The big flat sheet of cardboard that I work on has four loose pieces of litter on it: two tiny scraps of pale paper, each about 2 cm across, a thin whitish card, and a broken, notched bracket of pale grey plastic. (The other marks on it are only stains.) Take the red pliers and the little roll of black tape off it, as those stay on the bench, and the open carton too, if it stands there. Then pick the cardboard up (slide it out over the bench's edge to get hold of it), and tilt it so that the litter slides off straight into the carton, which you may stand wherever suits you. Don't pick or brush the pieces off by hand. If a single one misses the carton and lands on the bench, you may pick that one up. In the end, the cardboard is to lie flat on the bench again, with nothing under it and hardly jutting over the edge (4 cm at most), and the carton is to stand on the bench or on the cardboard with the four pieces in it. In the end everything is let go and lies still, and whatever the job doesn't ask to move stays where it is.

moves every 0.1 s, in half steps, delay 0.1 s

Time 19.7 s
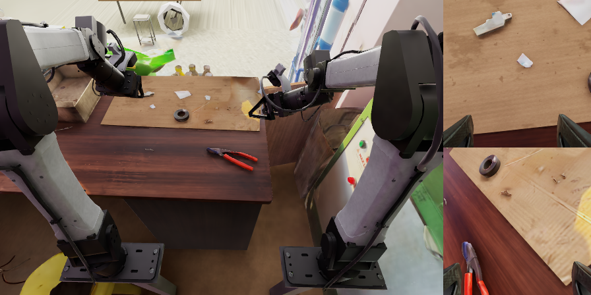C552 R524611373422557525557551564082 L429608389508587549599499486067

R522506532473512529500 L577480472501502502500
R515510520477510523500 L558478478
R514508522478510525500 L553480477501500502507
R515506524476510525500 L556482474501500502507
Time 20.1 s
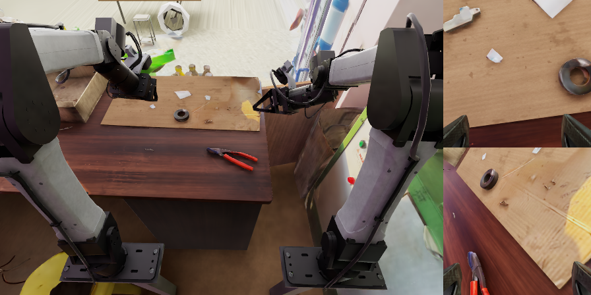C552 R527611378418551524555562556082 L440609386509588547599499483073

R521508530475512528500 L570484470498502501500
R517510521477510523500 L555480475
R514510518479508522500 L542480480503498501507
R511508517480506519500 L533482482503498501507
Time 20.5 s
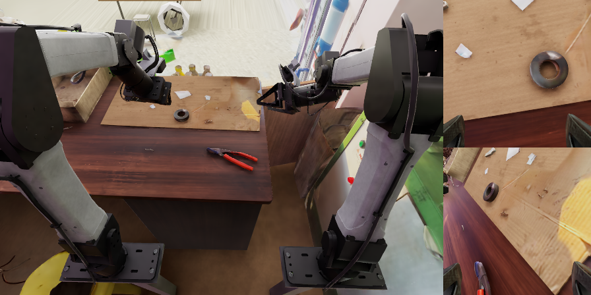C552 R531610382414544525551571548082 L451610382510589544598499480081

R513510516480506519500 L536480483
R512514512481506517500 L532480484
R509514511485504515500 L524478485503498501500
R508514510486504513500 L519478488
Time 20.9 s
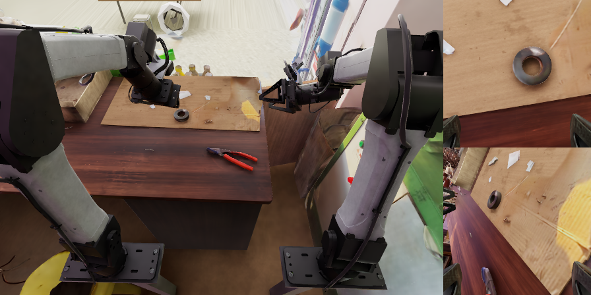C552 R532610384412541525548576544082 L456610380510589544598499480082

R508514508486504513500 L517478489
R509514507486504513500 L518478490504500500500
R509514507488504512500 L518478490
R509516507488504512500 L516478491
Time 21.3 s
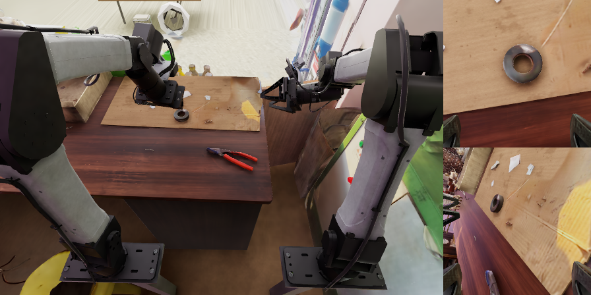C552 R533610386411539526546579541082 L458610379510590543598499480082

R507516506489502509500 L511478491
R505516507490502508500 L506478493
R504516505492502506500 L501478493
R505516502492502506500 L501478493
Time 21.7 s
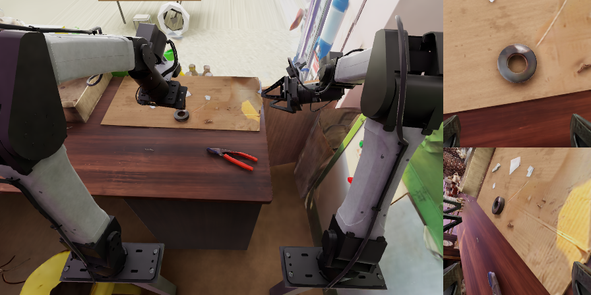C552 R533610386411538526545580539082 L459610379510590543598499480082

R505516502492502506500 L502478495
R505516502493502505500 L502478495
R503514501493500505500 L503480497
R501508502 L501488497
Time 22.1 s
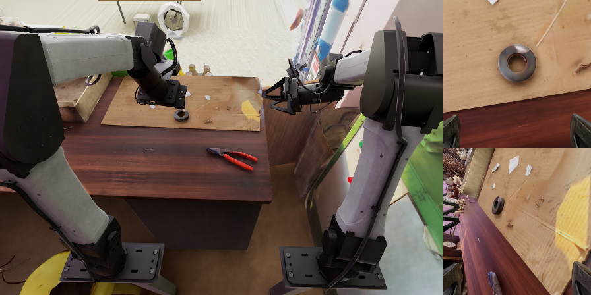C552 R533612386411537525544582537082 L460608378510589545598500480082

hold
hold
hold
hold
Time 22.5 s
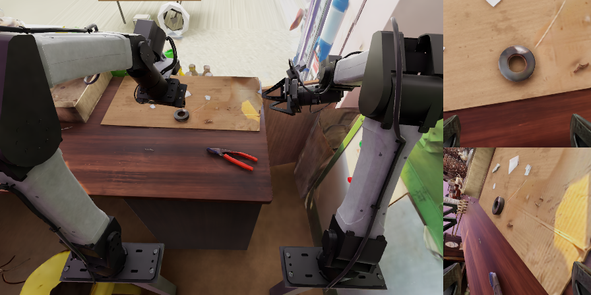C552 R533612386410536525543583536082 L460608378509589545598500480082

hold
hold
L502516510
L503534518
L507560532
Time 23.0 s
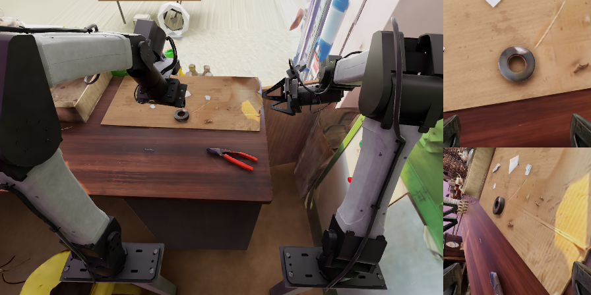C552 R533612386410536525543583536082 L460607380510588547598500480082

L508590534492502501500
L504586520488500503500
L505582517490500502500
L505570522
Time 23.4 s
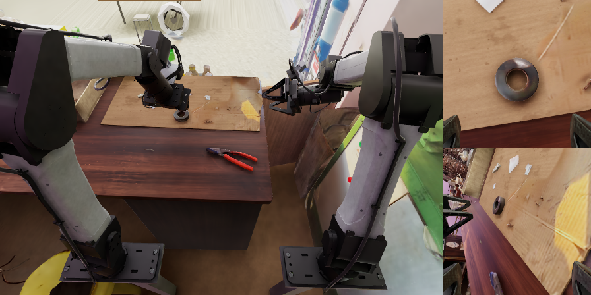C552 R533612386410536525543583536082 L461616384510588547598500480082

L506572524494500500500
L502564510490500502500
L502556510492500501500
L504546514
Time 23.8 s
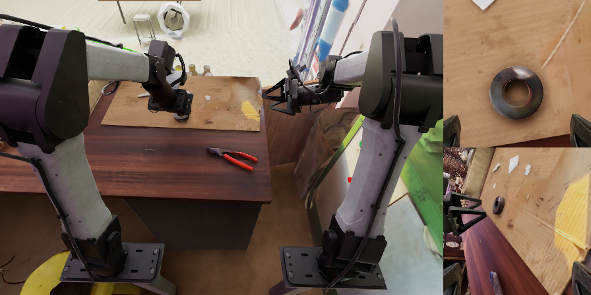C552 R533612386410536525543583536082 L462623387510589545598500480082

L504546516
L503546512
L503542512
L501538513
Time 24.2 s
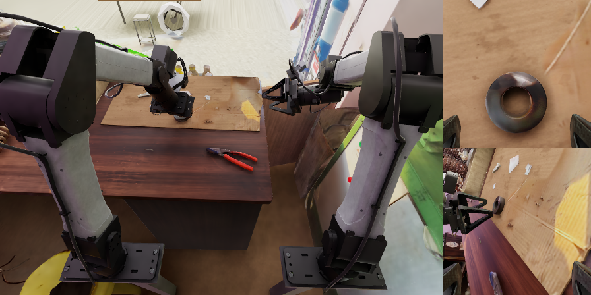C552 R533612386410536525543583536082 L462627389509589545598500480082

L503538512
L504538514
L503532512
L502526510
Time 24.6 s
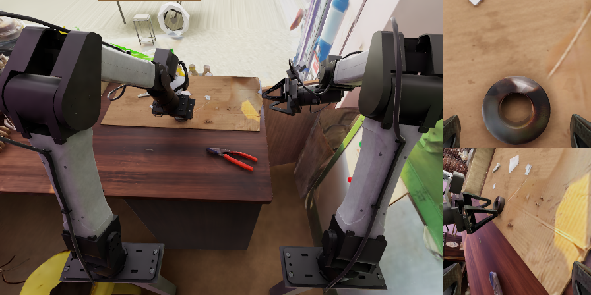C552 R533612386410536525543583536082 L462630389509589544598500480082

L503520512
L502518510
L502518510
L502518510
L502514510
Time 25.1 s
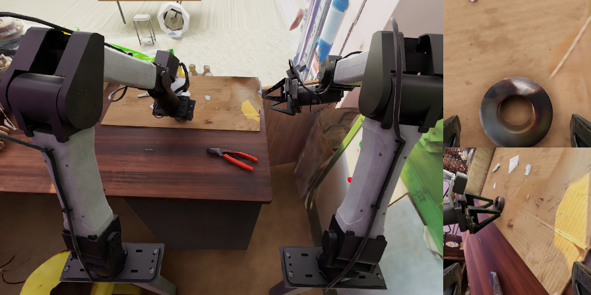C552 R533612386410536525543583536082 L462632389509590543598500480082

L502502510
L502494510
L500498506
L501500502
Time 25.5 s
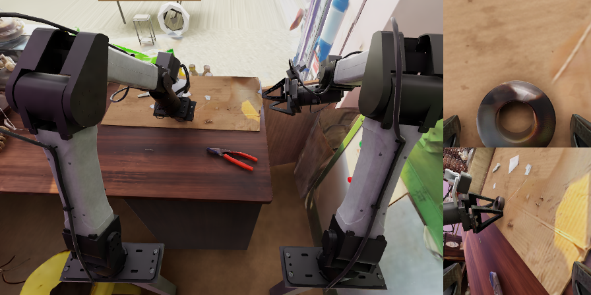C552 R533612386410536525543583536082 L462632391509589544598500480082

L500500500
hold
hold
L500500500500500500460
L500500500500500500460
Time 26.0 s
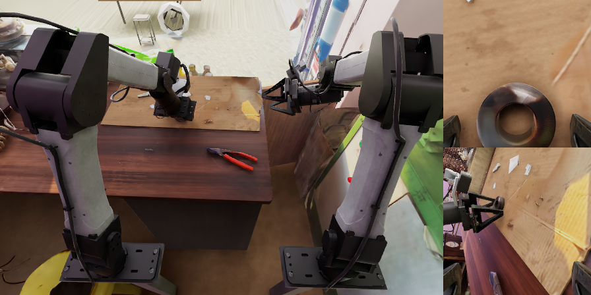C552 R533612386410536525543583536082 L462632391509589544598500480062

L500500500500500500460
L500500500500500500460
L500500500500500500460
L500500500500500500460
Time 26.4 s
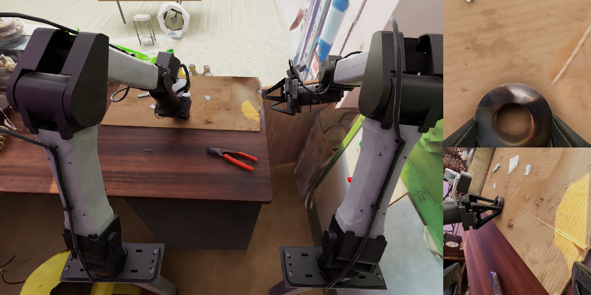C552 R533612386410536525543583536082 L462632391509589544598500480050

R506500508498504505496 L499472503508500499490
R512500519494508511500 L500442504514500496490
R519500529488512518489 L500414506520500496490
R520498531483514522491 L501388508526500495490
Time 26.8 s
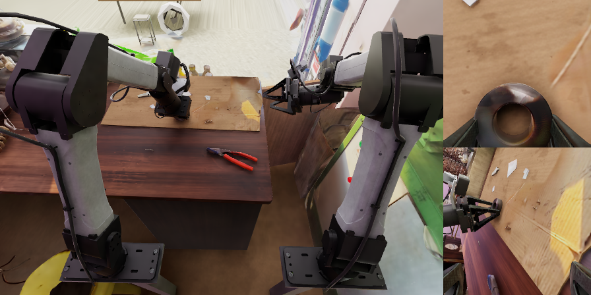C552 R535613389410534528542584535075 L463629392510588547598500480050

R518494532481514527495 L500378506528500495490
R511490521483510522500 L500410500522500495490
R513492521479510526490 L480424484516500497490
R516492528479512528490 L463430470514500496490
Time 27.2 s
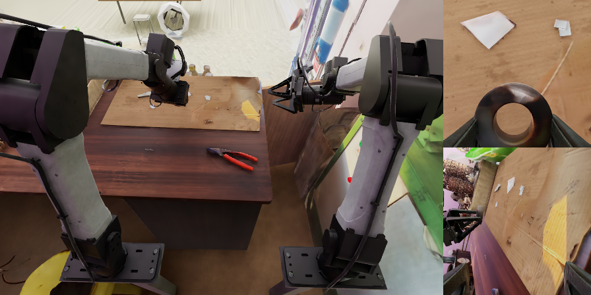C552 R539613395409527533537588529066 L463615394512581557598500480050

R516494528476514530495 L455432460512500497490
R516498522468514531491 L440458449504502500490
R513508514462512533491 L433492439496504502490
R513520510458512535495 L429518430490506502490
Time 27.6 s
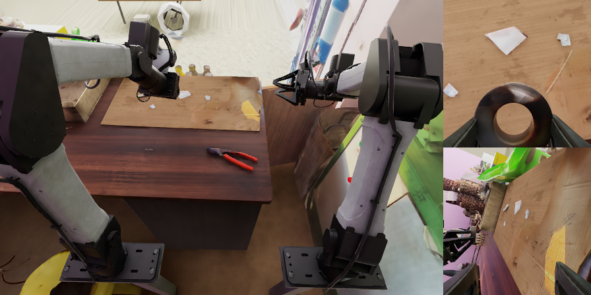C552 R543609403410516540529591529054 L455607389512578561598500482050

R508528499459508530500 L450516443492506501490
R510528498454508530490 L454512443494508500490
R511524506459510530490 L449510441494508500490
R516522513461512532495 L438514431490506502490
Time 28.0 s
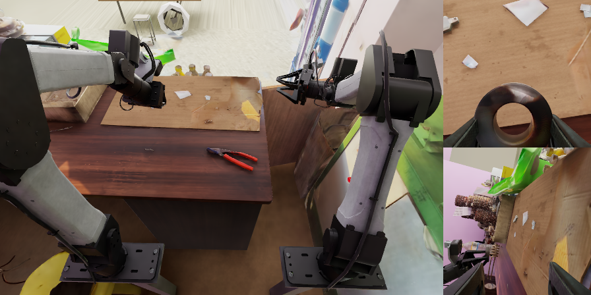C552 R545609407410509544520596522044 L446611381511582557598499482050

R511528506460510528500 L453510446494506502490
R512532508456510529491 L455510445494508502490
R515524515462512529491 L450514439494508500490
R519520525465514530495 L438518431492506501490
